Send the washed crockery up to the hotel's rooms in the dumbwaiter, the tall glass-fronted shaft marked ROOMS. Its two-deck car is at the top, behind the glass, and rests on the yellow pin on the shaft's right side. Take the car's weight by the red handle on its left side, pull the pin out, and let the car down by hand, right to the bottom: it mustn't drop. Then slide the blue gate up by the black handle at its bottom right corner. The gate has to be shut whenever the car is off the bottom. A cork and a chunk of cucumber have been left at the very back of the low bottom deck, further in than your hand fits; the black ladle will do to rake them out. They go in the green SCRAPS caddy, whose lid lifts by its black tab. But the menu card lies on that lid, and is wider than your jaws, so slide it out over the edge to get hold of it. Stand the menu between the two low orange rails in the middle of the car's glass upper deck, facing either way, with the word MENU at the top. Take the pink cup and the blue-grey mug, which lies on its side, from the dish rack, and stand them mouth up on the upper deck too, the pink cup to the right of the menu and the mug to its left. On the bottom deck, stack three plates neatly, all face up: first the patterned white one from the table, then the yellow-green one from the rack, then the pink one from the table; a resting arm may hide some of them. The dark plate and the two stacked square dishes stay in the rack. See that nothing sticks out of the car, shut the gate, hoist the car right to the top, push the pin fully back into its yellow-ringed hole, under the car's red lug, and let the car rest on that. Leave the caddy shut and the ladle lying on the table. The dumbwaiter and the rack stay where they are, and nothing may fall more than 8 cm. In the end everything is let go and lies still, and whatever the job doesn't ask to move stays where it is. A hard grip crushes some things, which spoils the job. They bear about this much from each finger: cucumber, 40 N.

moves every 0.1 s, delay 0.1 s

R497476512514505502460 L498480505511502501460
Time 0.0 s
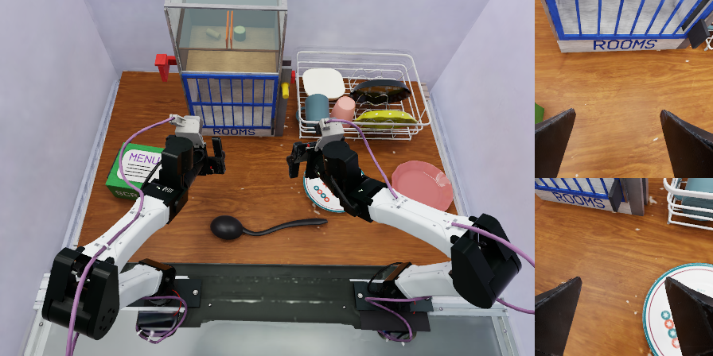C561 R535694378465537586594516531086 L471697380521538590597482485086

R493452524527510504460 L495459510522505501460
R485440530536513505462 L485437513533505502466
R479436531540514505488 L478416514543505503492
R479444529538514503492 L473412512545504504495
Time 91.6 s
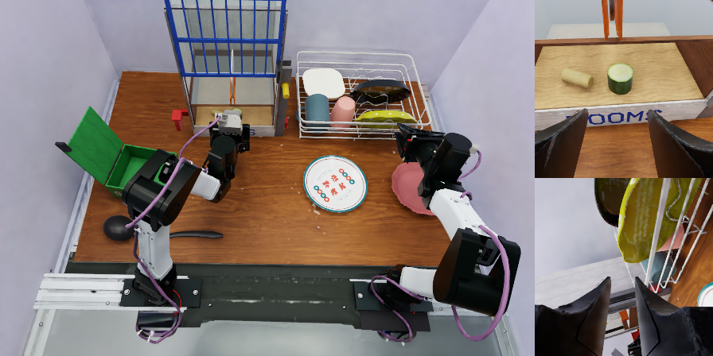C561 R603684395500530595500595470024 L486708412505505600600499495060

L501499502
hold
hold
hold
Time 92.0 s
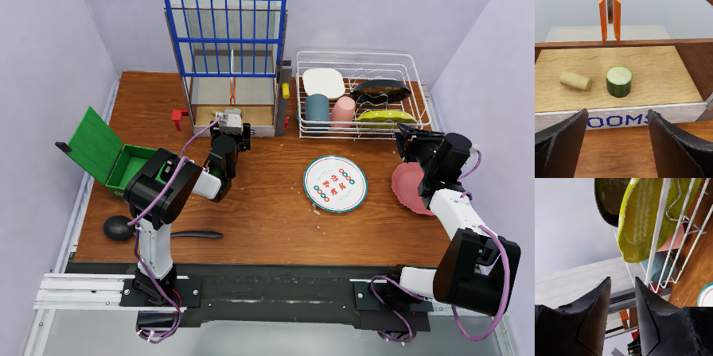C561 R603684395500530595500595470024 L486708412505504600600499495060

hold
hold
hold
L498506502499499501492
L495511504497497502492
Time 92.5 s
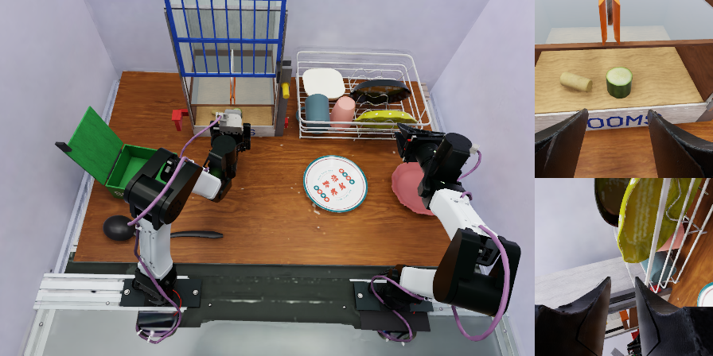C561 R603684395500530595500595470024 L486708412505504600600500495058

L495511504497497502494
L496508502498498501500
L497505500
L497504499
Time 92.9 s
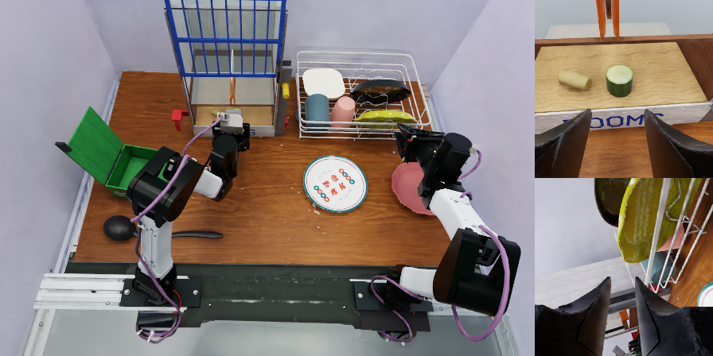C561 R603684395500530595500595470024 L486709413504505600600501496053

L497504499
L497504499
L500501507499497500500
L504498514500495500500
L507500524500495499500
L507503528500495499500
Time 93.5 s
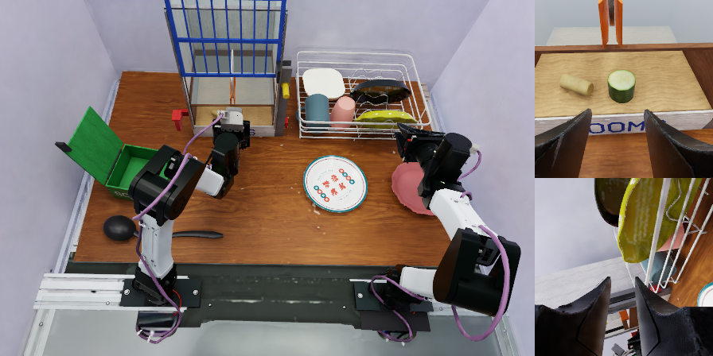C561 R603684395500530595500595470024 L486708416501504600600500499053

L504510527
L501514525
L498516522
L497516520
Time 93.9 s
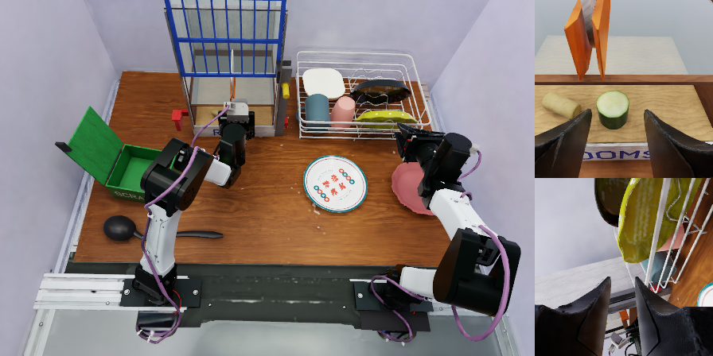C561 R603684395500530595500595470024 L488710426497503600600500503053

L499514516
L502512513
L504507507
L506503503
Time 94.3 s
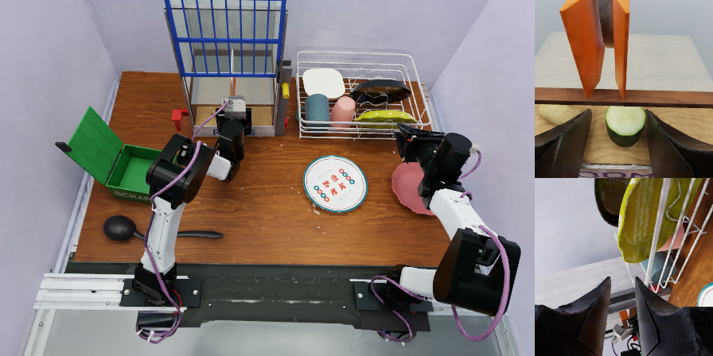C561 R603684395500530595500595470024 L485714430494504600600500506053

L506501501
L506501500
L506502500
L505501500
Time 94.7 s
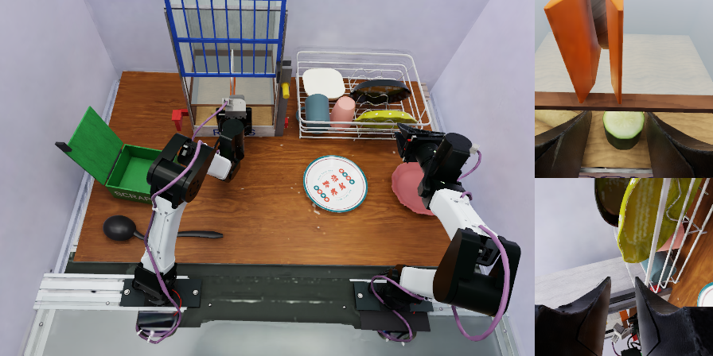C561 R603684395500530595500595470024 L486714431495504600600500505053

L504501500
L502501500
L501502500
hold
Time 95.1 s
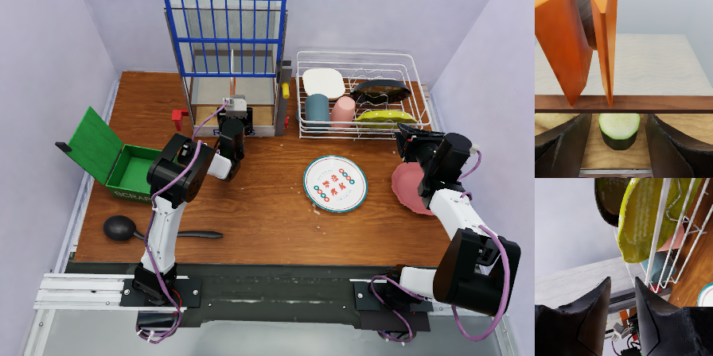C561 R603684395500530595500595470024 L487714431497504600600500503053

hold
hold
L500501499500499500472
L500501499500499500472
L500501499500499500480
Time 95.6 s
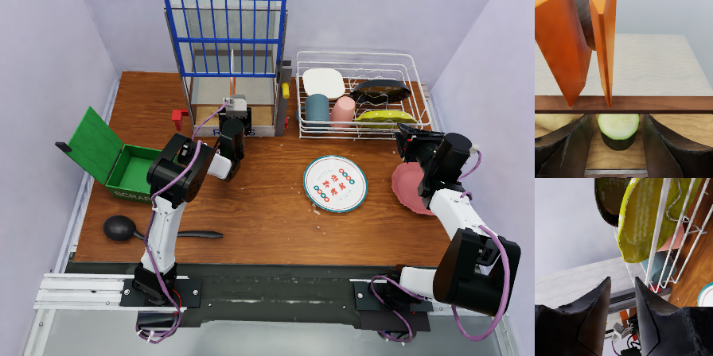C561 R603684395500530595500595470024 L487714431497504600600500503033

L500501499500499500492
L500501499500499500492
L500501499500499500492
L498496494500498500490
L497492489500497500490
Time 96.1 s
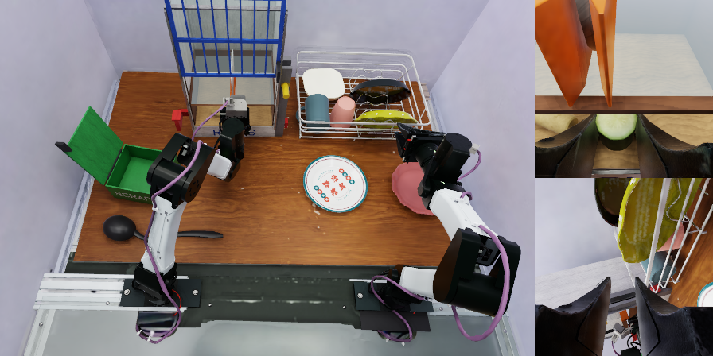C561 R603684395500530595500595470024 L487714431497504600600500503033

L499496465495499503490
L501500441489502505490
L491498430483504509490
L481496434478505511490
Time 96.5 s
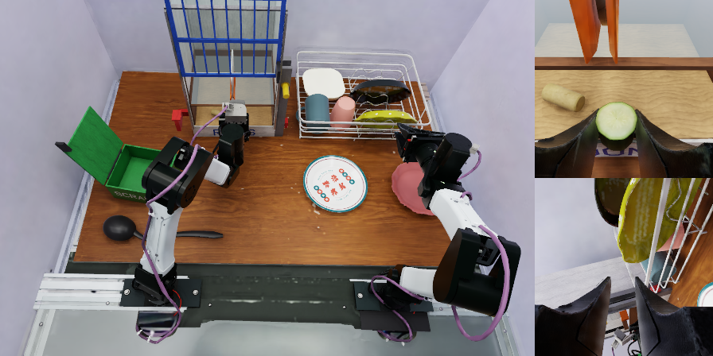C561 R603684395500530595500595470024 L486714422498509600600502502033

L465492448476504513490
L455487457475503513490
L448487461473504512490
L444493459470505513490
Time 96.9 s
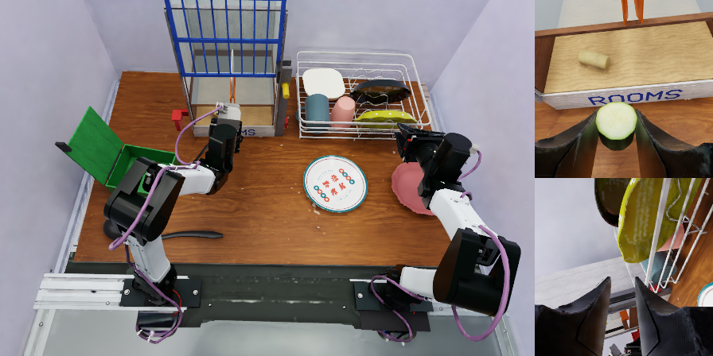C561 R603684395500530595500595470024 L478708407499528596599511498033

L445495456468508511490
L448490456469511509490
L446488456470512504490
L444490455470512501490
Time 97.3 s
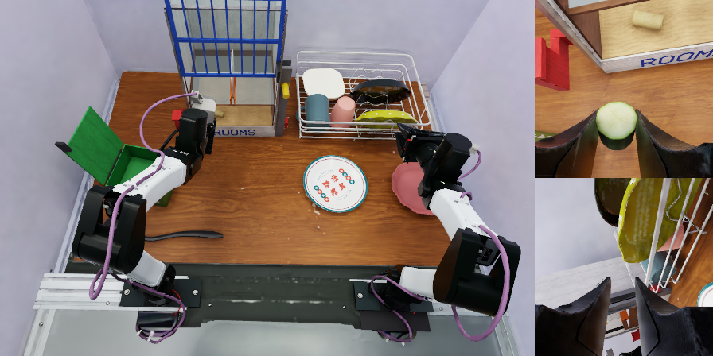C561 R603684395500530595500595470024 L457703396497556583598518491033

L442496456471511497490
L442501456472510494490
L441506466478507493490
L440509477483505493490
